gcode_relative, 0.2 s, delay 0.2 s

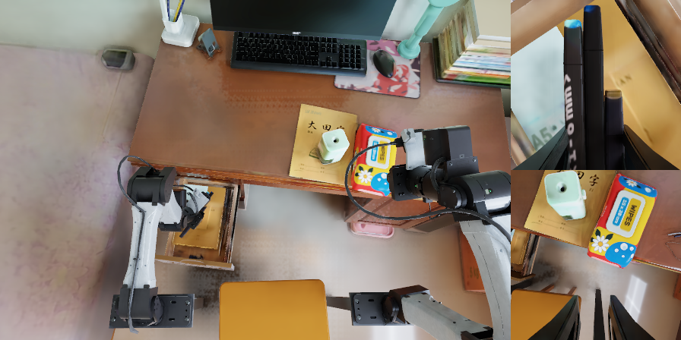R 275 -266 247, 42 7 -91, 14 -99 -1, 26. L 342 268 -331, 37 -21 -90, -61 -79 -7, 41. Camera 42 46 921, 35 -1 -94, -1 -100 0

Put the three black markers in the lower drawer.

T1 G91 G1 X0.0 Y0.0 Z0.0 A0.0 B0.0 C0.0 S25.0
T2 G91 G1 X0.6 Y0.4 Z-6.3 A0.0 B0.0 C0.0 S0.0
